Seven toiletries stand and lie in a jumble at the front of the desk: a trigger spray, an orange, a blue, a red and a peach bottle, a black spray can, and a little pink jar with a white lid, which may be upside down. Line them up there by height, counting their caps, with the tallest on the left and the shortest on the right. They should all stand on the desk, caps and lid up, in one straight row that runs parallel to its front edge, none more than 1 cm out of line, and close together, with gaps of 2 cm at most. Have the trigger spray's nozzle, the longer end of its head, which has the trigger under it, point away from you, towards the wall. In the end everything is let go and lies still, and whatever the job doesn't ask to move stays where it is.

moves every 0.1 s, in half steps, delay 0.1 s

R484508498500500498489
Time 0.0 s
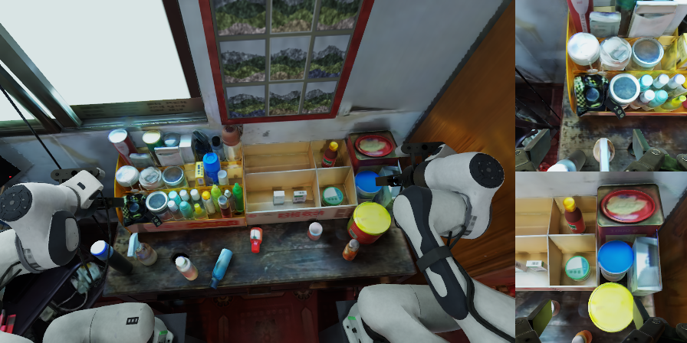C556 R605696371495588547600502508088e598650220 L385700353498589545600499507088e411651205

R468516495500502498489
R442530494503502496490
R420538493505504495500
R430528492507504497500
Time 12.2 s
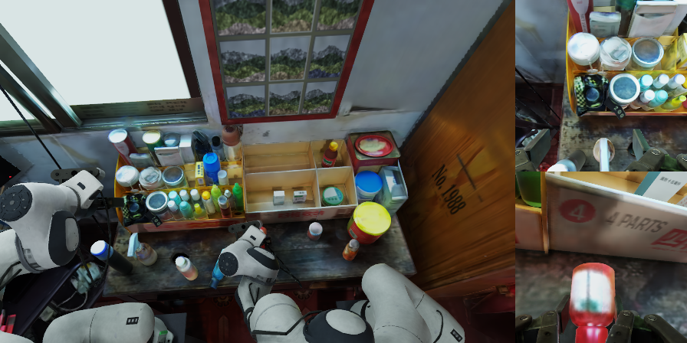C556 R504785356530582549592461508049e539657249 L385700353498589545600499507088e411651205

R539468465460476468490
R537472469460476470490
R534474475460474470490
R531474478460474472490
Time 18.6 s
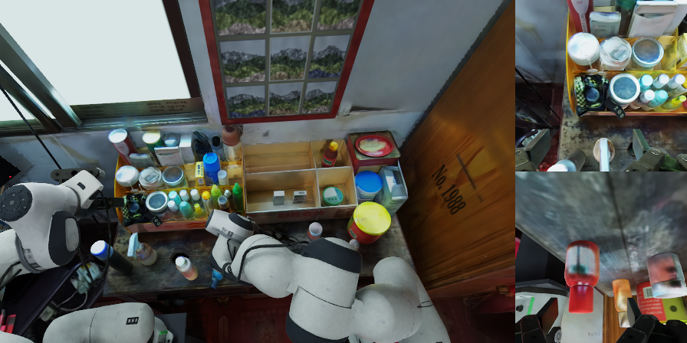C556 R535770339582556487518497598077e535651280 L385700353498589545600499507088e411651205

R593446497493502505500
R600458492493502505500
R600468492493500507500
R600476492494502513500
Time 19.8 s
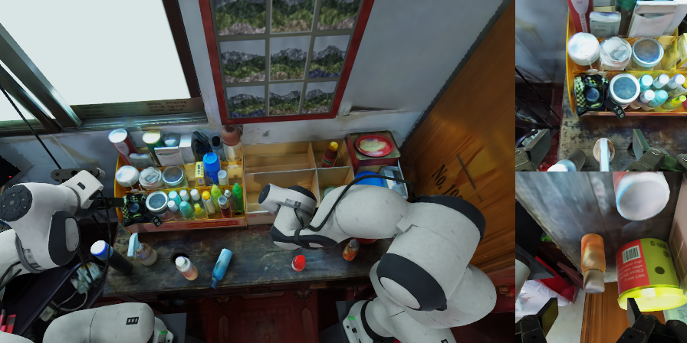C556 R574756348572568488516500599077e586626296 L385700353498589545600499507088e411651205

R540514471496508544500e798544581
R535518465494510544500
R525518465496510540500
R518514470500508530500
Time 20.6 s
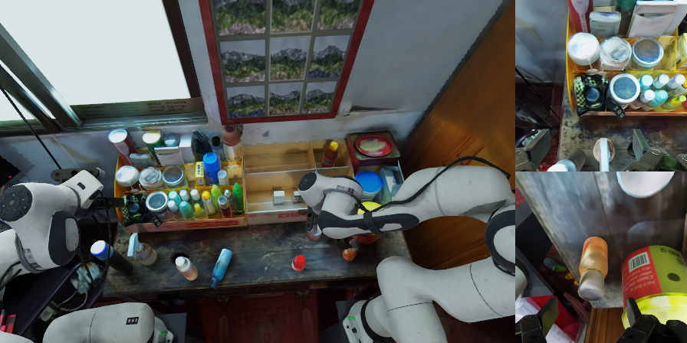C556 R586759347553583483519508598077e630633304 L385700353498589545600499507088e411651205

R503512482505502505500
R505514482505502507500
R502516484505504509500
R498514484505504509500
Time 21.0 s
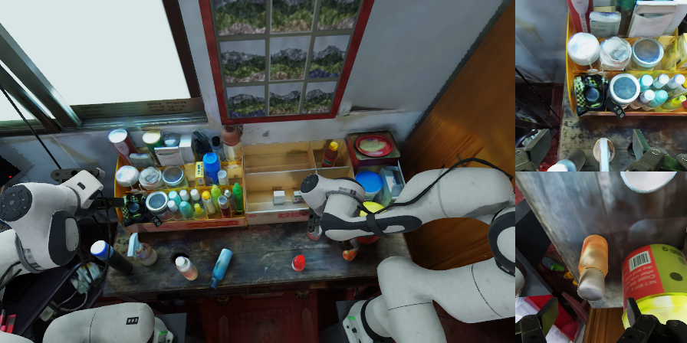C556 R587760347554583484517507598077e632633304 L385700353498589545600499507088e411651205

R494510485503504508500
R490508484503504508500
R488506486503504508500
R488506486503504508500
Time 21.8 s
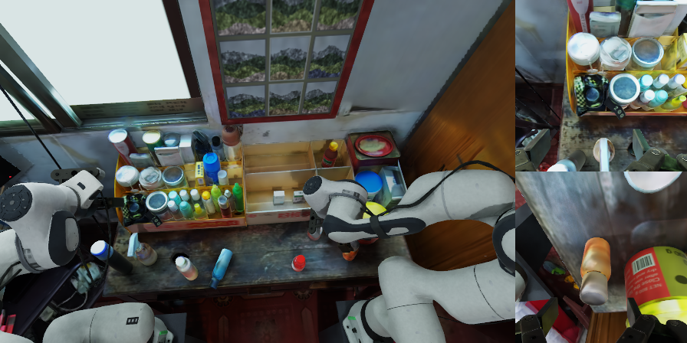C556 R587762345551585484519507598077e635635303 L385700353498589545600499507088e411651205

hold
hold
hold
R504498503
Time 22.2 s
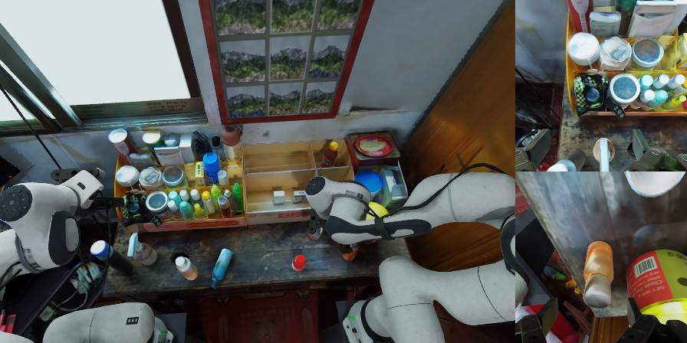C556 R586762345549586484519507598077e637636302 L385700353498589545600499507088e411651205

R504498503
R504500503
R506500503
R506500501
R506500501
R514516500
R523530497
R529544496501502496500
R531550494
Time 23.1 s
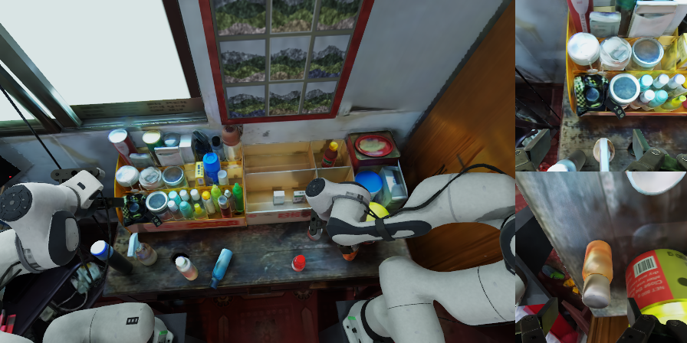C556 R588764344549586485518506598077e637636302 L385700353498589545600499507088e411651205

R531550494
R529546496
R520532499
R512520502
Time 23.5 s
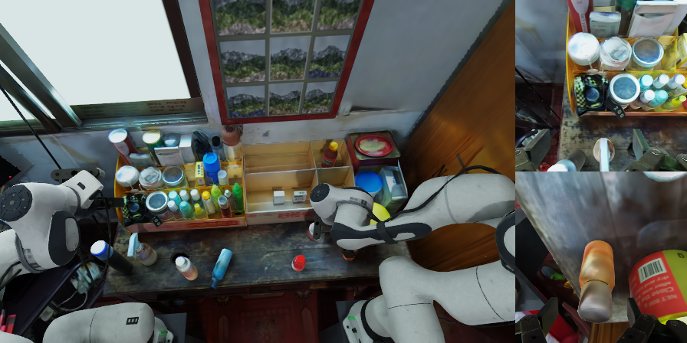C556 R592770343549586485519507598077e636636303 L385700353498589545600499507088e411651205

R506510503
R503506505
R501506504
R501506504
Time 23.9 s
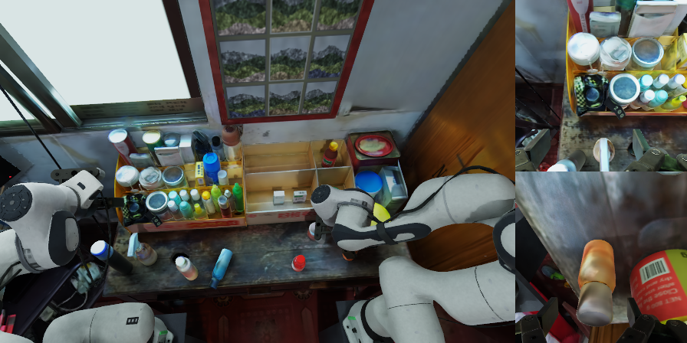C556 R592771343549586485519507598077e636635303 L385700353498589545600499507088e411651205

R501506504501500496460
R502504502501500496460
R502502502501500496460
R500500502500500498460
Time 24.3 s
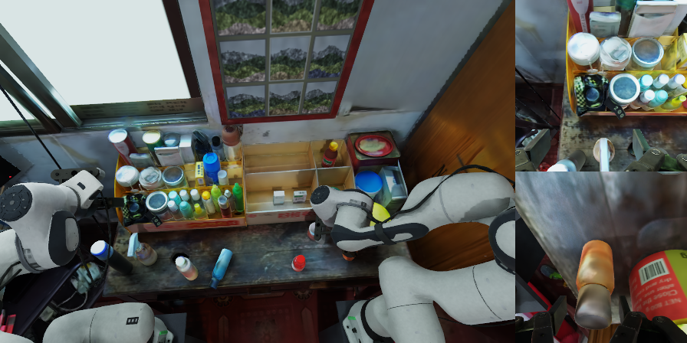C556 R593772343551585485519506598044e633634303 L385700353498589545600499507088e411651205

R498498502500500500460
R498498500500500502462
R498498500500502502462
R498498500500502502462
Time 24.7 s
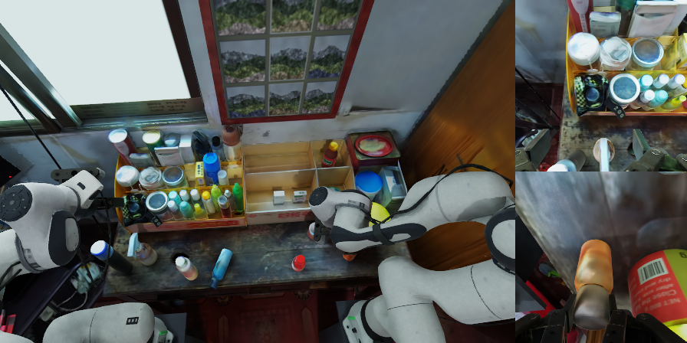C556 R593772343551585486519505598038e632633304 L385700353498589545600499507088e411651205

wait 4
R498480500
R496464499
R488436500
R478416497
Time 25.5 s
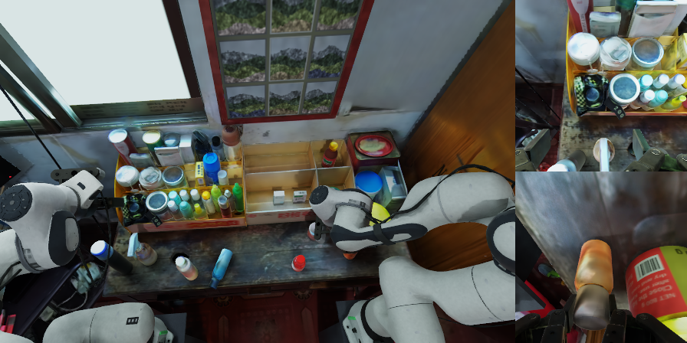C556 R593769344552584487520503598038e633633302 L385700353498589545600499507088e411651205

R450400499495498505490
R429394502495498507490
R412408506493496507490
R408424509493496505490
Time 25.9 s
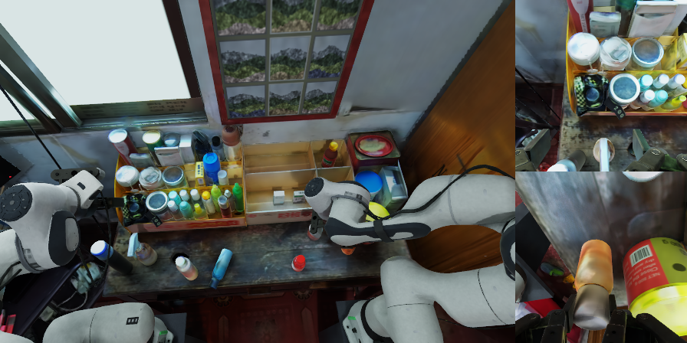C556 R587758345552584487521502598038e635634300 L385700353498589545600499507088e411651205

R406440509493494503490e460494543
R435458505494494499490e465494535
R436468507495496495490
R434476511495500493490
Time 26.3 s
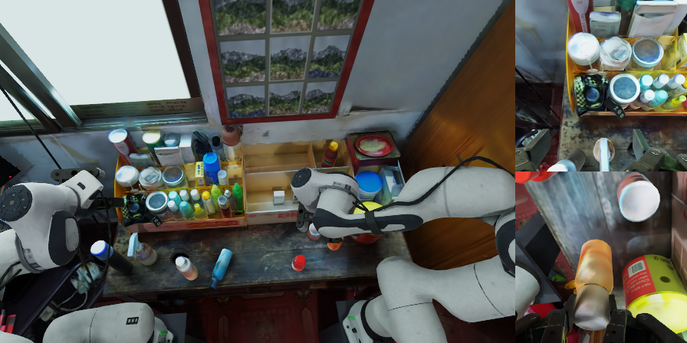C556 R572750347548587487518505598038e631633305 L385700353498589545600499507088e411651205

R423476515495500493490
R439480518499500492490
R432484521499500492490
R426488520499500492490
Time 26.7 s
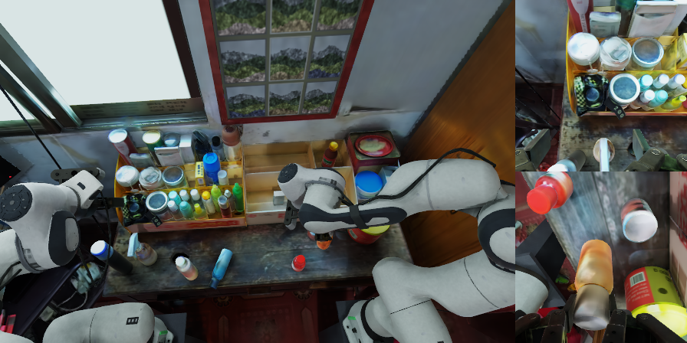C556 R562748348548587486519506598038e621631308 L385700353498589545600499507088e411651205

R416492520499500492490
R438490522499498492490
R434492521499494492490
R431496518499494492490
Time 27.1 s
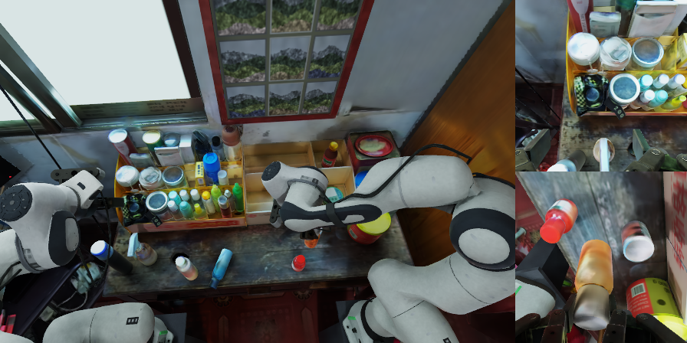C556 R551748349548587485521506598038e609628308 L385700353498589545600499507088e411651205

R421502513499494494490
R443496518501494492490
R470488526506492489490
R469492522510490487490e468512528
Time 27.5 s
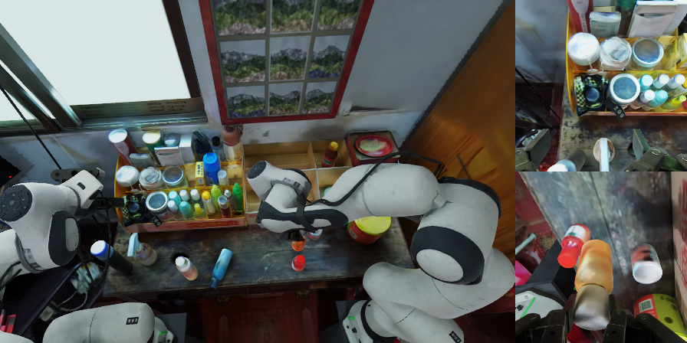C556 R540750347546587481522510597038e590626302 L385700353498589545600499507088e411651205

R455508506506492489490e515530605
R435526487499494494490e549546669
R424544465494498499490e568550704
R415554447493500503490e577556723
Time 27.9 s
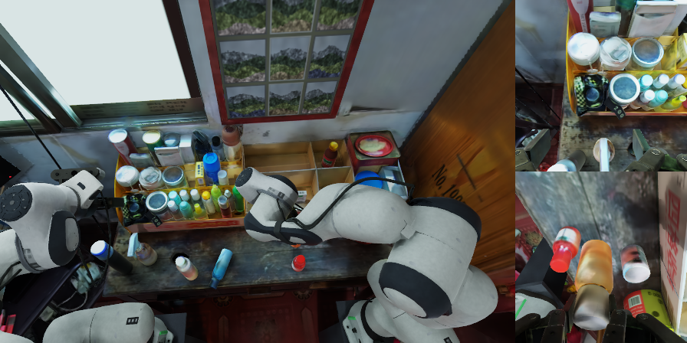C556 R536752349552584488518503598038e576626292 L385700353498589545600499507088e411651205

R413556441493502503490e581558728
R421566428495502503490e583560726
R432570422e583560726
R451562430e590558723
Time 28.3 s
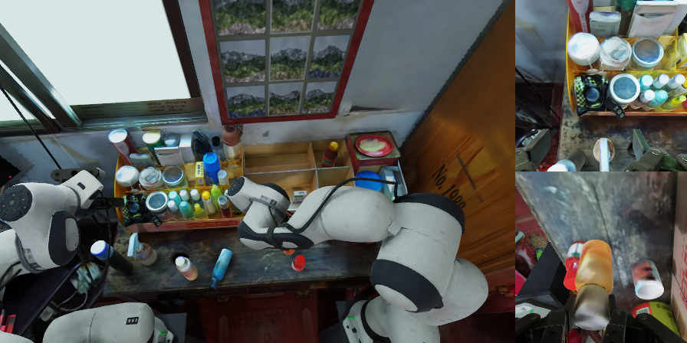C556 R528760341551585487518504598038e571628294 L385700353498589545600499507088e411651205

R475548446e603554717
R493528463e617548715
R498510473e631542713
R499500478e639538714
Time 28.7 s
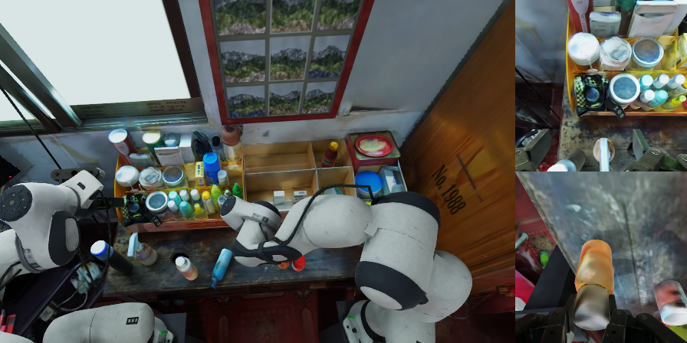C556 R526769333552584486518505598038e566630296 L385700353498589545600499507088e411651205

R497492481e642538712
R496492485e641538714
R497494490e643540718
R499498492e642542720
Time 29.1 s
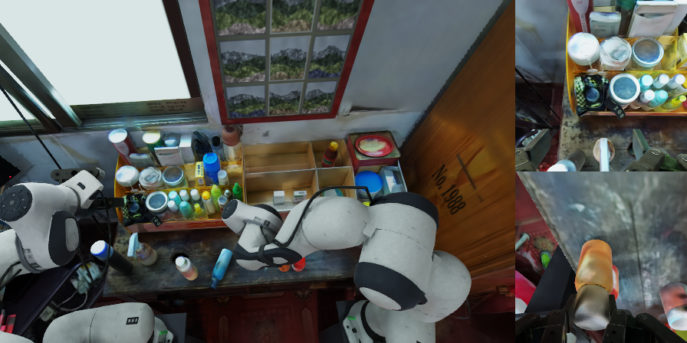C556 R526771332552584486518505598038e565631295 L385700353498589545600499507088e411651205

R499500492e642544724
R501502494e642546726
R499498496e642544726
R497496495e642544726
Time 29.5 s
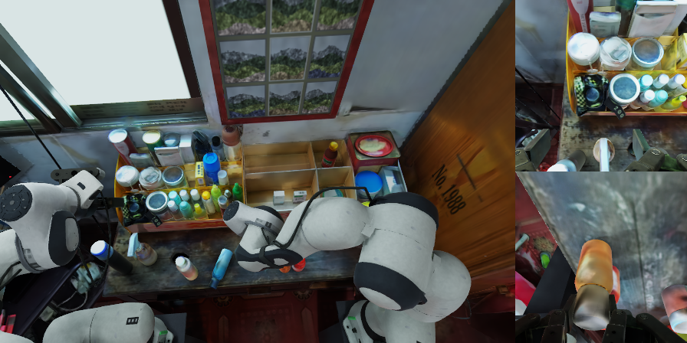C556 R527772331552584486519505598038e565631295 L385700353498589545600499507088e411651205

R497496495e642544726
R497496495e642544726
R497496495e642544726
R497496495e642544726
R497496495e642544726
R497496495e642544726
R497496495e642544726
R497496495e642544726
R497496495e642544726
R497496495e642544726
R496496497e642544726
R498496498e642544726
R498496498500500502528
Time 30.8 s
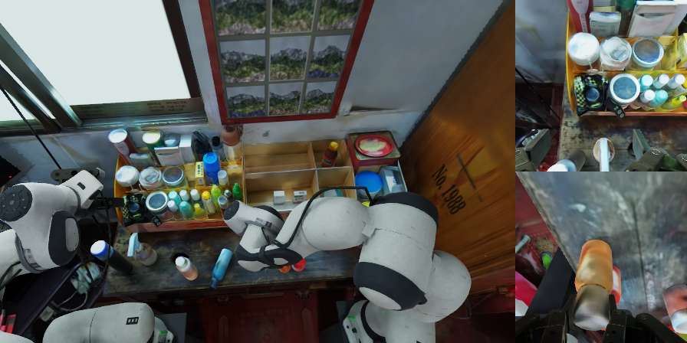C556 R527772331551585485519506598038e565631295 L385700353498589545600499507088e411651205

R498496498500500502528
R500496498500500502528
R502494500500500500521
R495476505500500498508
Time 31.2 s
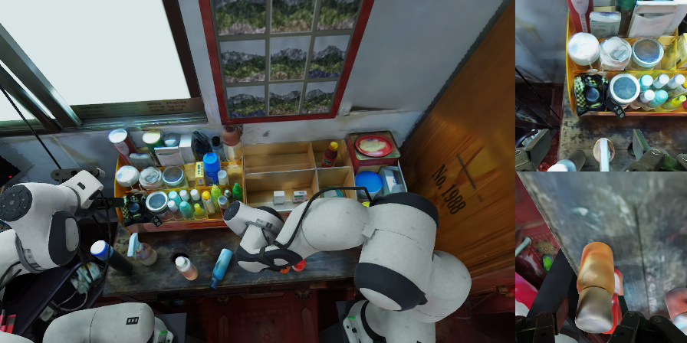C556 R526773331550585485519506598066e565630295 L385700353498589545600499507088e411651205

R485458508
R464442509e499498480
R444430510e487502476
R421444503
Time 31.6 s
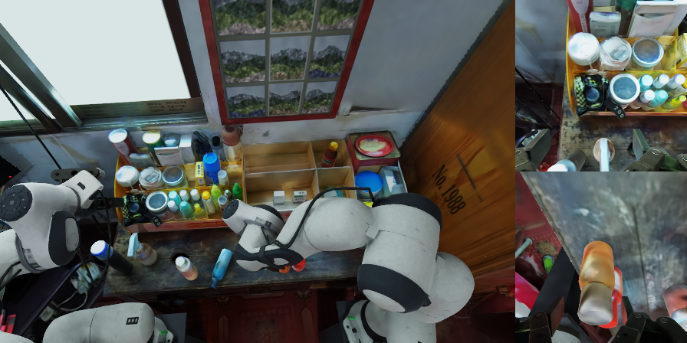C556 R524769331549586485520505598065e566630294 L385700353498589545600499507088e411651205

R406464495
R404484494499496496500
R406506497499498492508e399550470
R403520498499498490508e384562465
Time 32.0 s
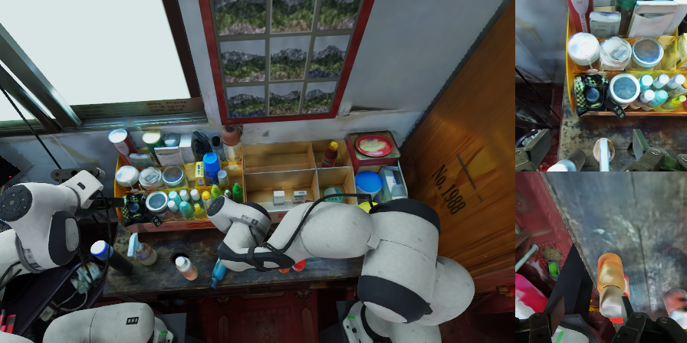C556 R511762328546587485520506598065e564631290 L385700353498589545600499507088e411651205

R399528500500496488508
R420526507500492488500
R420526509503496490500
R418526509505502493500e409566469
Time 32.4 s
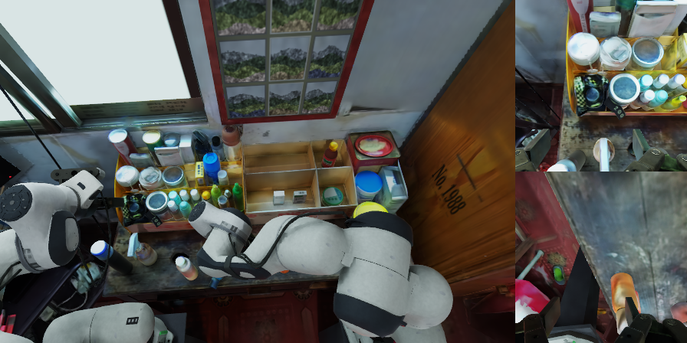C556 R499764325547587485521505598073e553636286 L385700353498589545600499507088e411651205

R430520508505504495500e425558471
R442516508515514496500
R452516509523522497500
R460514509530532502500
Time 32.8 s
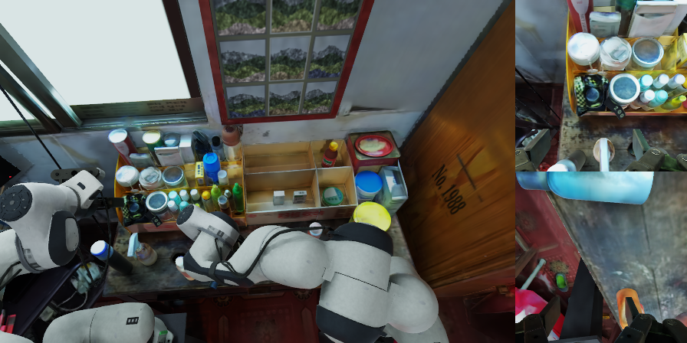C556 R489766324545588486527502596073e546641283 L385700353498589545600499507088e411651205

R462514509532536505500
R467514507531540508500
R475514505531540508500
R479514503529542510500
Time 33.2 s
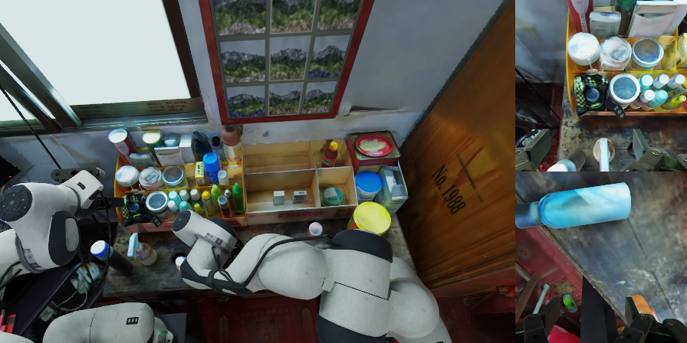C556 R483767324539592492545488589073e546641279 L385700353498589545600499507088e411651205

R482512501529542512500
R484508500526544514500e512492469
R484504498524544516500e517490468
R486502496522544515500
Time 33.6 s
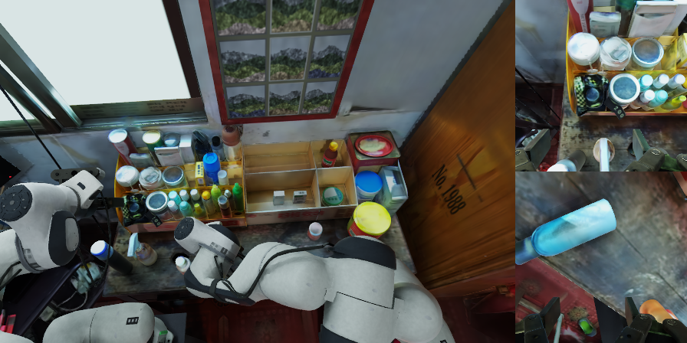C556 R479770324531595499565480573073e547640275 L385700353498589545600499507088e411651205

R486502496522542515500
R487504494522544517500
R486504496520544517500
R487504494520544519500
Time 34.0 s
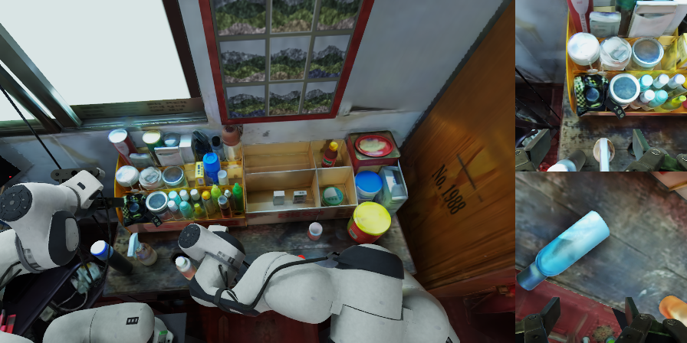C556 R476770323523597505582479553073e549639271 L385700353498589545600499507088e411651205

R484504496518544519500
R484506496517544521500
R484506496515544520500
R484506498515544520500
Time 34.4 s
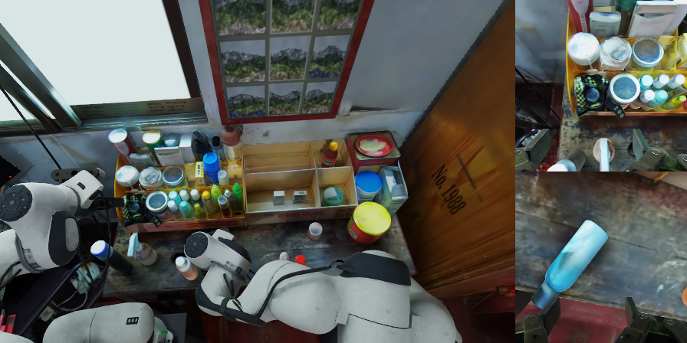C556 R472772323512599511595485527073e551638267 L385700353498589545600499507088e411651205

R482508497515544520500e504508460
R482510499515544522500e500512458
R480512501515544522500
R479518507515542522500
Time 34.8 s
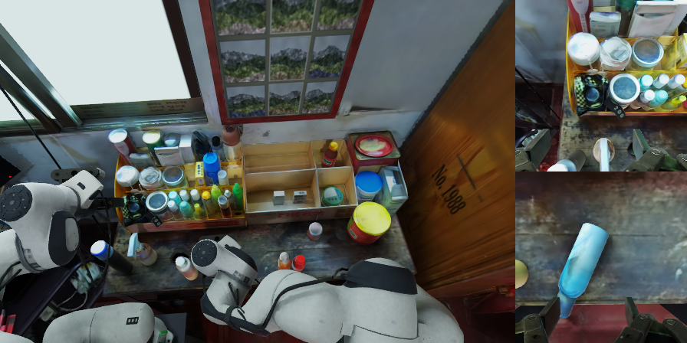C556 R469772321503599514600496505073e553638264 L385700353498589545600499507088e411651205

R478522513517542521500
R477528517517542521500
R477530521518540519500
R481528522516530512500
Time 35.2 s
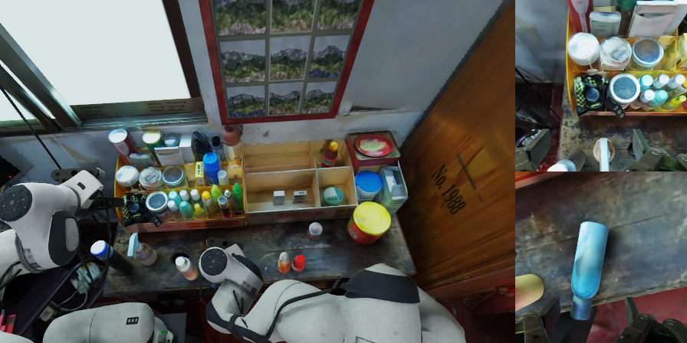C556 R466774320492598518597512479073e553639260 L385700353498589545600499507088e411651205

R485530520513520506500
R487530520512512504500
R487532518510510501500
R489534519510508501500e466540471
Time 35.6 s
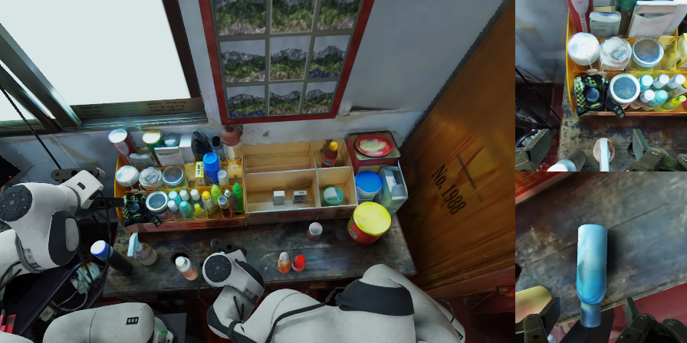C556 R465775320489597522594517469073e551641256 L385700353498589545600499507088e411651205

R491534519508506499500
R491530519508502499500
R492526517508500497500
R492520517507498497500
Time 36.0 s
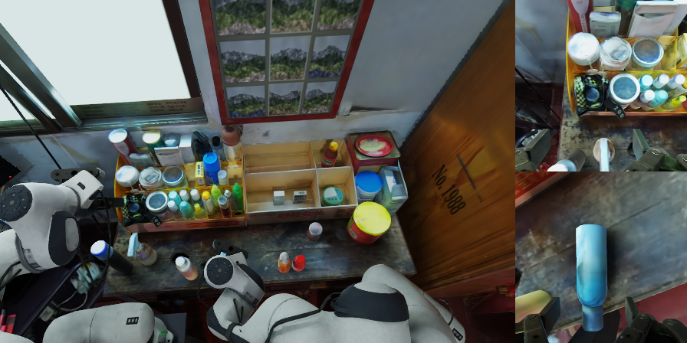C556 R465777321488597523592519466073e550643255 L385700353498589545600499507088e411651205

R492518515507498495500
R492518513507498495500
R492518513507498495500
R490516513507498497500
R490512511505498497500
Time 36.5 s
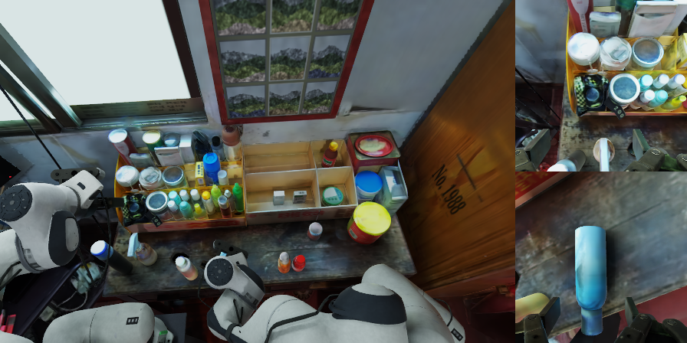C556 R465779322489596524592519466073e549644254 L385700353498589545600499507088e411651205

R491508509
R493502503
R496498499
R501496496
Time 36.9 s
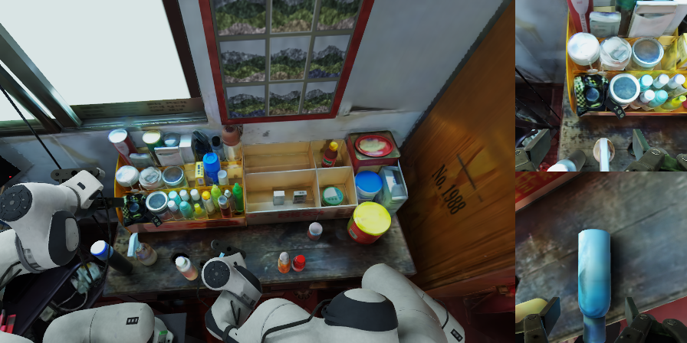C556 R463780323490596527593519468073e547647253 L385700353498589545600499507088e411651205

R503496494
R505496495
R505496495
R503494496
